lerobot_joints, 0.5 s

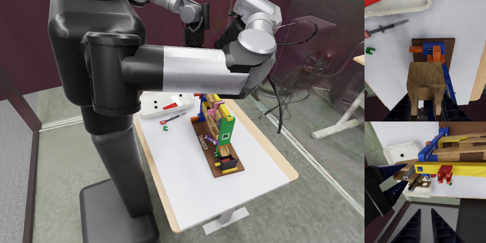R joints -88 -38 58 -76 -106 83 -20, 371 36 352, -16 42 -89, -26 -89 -37, 16. L joints -72 67 -72 -100 98 62 -40, 370 145 233, -2 -27 -96, 99 -11 1, 38. Camera -19 -605 821, 26 64 -72, 92 -38 0
{"right_j1.pos": -87.7, "right_j2.pos": -37.6, "right_j3.pos": 57.6, "right_j4.pos": -76.2, "right_j5.pos": -106.1, "right_j6.pos": 83.0, "right_j7.pos": -20.3, "right_grip.pos": 15, "left_j1.pos": -72.2, "left_j2.pos": 67.2, "left_j3.pos": -72.3, "left_j4.pos": -99.7, "left_j5.pos": 98.5, "left_j6.pos": 62.4, "left_j7.pos": -39.8, "left_grip.pos": 37}

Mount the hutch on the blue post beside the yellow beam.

{"right_j1.pos": -87.7, "right_j2.pos": -37.6, "right_j3.pos": 57.6, "right_j4.pos": -76.2, "right_j5.pos": -106.1, "right_j6.pos": 83.0, "right_j7.pos": -20.3, "right_grip.pos": 15, "left_j1.pos": -72.8, "left_j2.pos": 66.3, "left_j3.pos": -72.6, "left_j4.pos": -99.2, "left_j5.pos": 98.0, "left_j6.pos": 62.8, "left_j7.pos": -40.0, "left_grip.pos": 32}
